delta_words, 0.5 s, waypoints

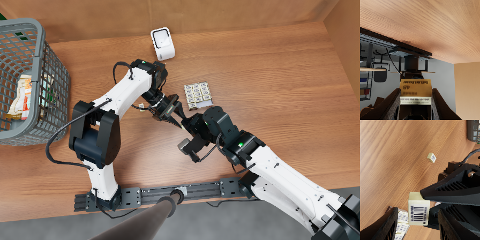R 17 675 207, -63 65 43, -54 -76 37, 41. L -3 673 217, 67 57 -48, 57 1 82, 31. Camera 824, -1 95 32, 100 1 0

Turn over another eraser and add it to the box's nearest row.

R right 0 tipaway 0 close 29 L right 0 tipaway 0 close 6
